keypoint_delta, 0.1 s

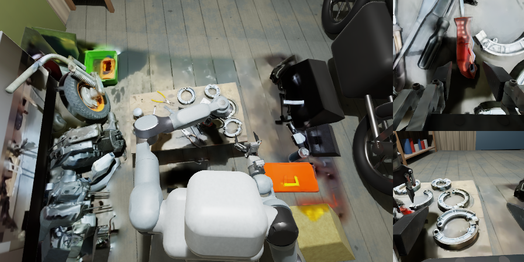R 269 1045 373, -13 24 96, 99 -1 13, 101. L 72 1144 489, -15 98 16, 52 -7 85, 42. Camera 1208, 0 94 34, 100 0 0

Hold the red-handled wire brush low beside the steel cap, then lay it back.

L498509501503499502499499494
